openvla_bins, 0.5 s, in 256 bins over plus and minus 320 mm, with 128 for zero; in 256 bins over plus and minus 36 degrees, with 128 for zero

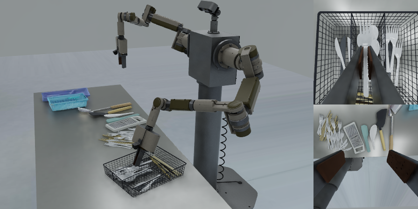R -220 -258 2156, 1 93 36, -31 -34 89, 84. L -94 273 1567, -34 94 7, -61 -27 75, 7. Camera 878, 0 -94 -34

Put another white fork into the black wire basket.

128 128 128 128 128 128 255 128 136 132 129 129 128 64
